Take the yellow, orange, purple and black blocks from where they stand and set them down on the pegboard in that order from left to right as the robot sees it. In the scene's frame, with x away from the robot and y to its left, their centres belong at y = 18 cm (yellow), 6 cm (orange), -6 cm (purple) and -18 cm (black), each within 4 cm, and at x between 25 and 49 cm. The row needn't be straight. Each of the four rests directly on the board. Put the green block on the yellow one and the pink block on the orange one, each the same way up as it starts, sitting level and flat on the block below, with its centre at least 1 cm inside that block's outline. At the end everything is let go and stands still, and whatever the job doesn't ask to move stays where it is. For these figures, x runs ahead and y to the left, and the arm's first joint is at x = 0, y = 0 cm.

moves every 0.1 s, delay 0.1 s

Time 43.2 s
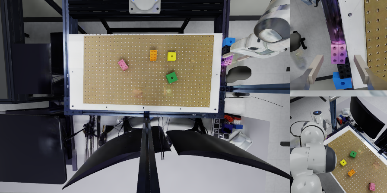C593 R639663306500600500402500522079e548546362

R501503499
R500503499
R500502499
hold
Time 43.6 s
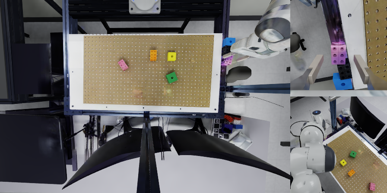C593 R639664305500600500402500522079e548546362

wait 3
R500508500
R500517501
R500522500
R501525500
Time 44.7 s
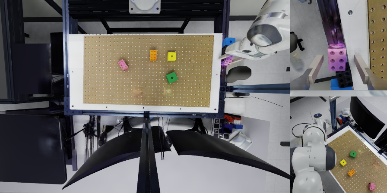C593 R638672306499600501402499522079e550550360

R503504497499500499495
R503502498499500499495
R503502498499500499490
R503501498499500499490
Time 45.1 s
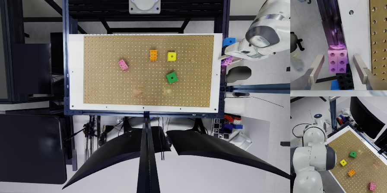C593 R638673306499600501402499522071e550551360

R502502499499500499490
R502502499499500499490
R502502499499500499490
R501501500499500499490
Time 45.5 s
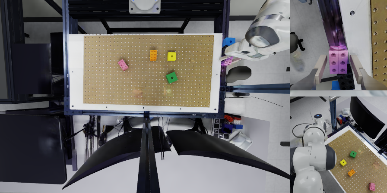C593 R639673305500600500402500522056e551551360

R500500500500500500490
R499499501500500500490
R499499501500500500490
R499499501500500500490
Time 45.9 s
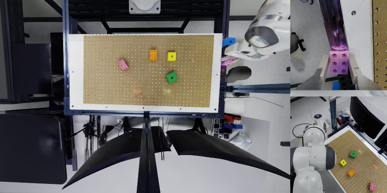C593 R639674305500600500402500522041e551552360

R499499501500500500490
R499499501500500500495
R499499501500500500495
R499487501500500500495
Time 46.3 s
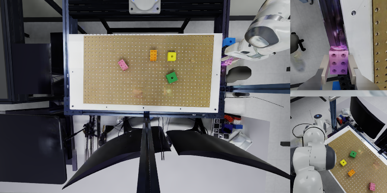C593 R639674305500600500402500522041e551551360

R499474501500500500505
R496463501
R493454502
R470454505
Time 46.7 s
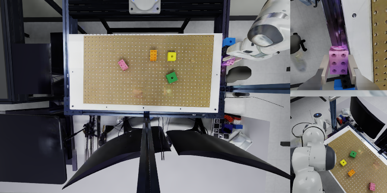C593 R640668304501600498402502522041e549548361

R449458509502498502500
R421465511503497502500
R402470513503495501500
R393473515503495500500
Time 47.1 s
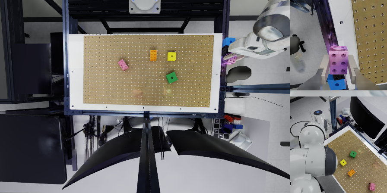C593 R626658302499600497402499521041e541537365

R390475519503494498500
R391478522503494498500
R394479523503494498500
R396482523502494498500
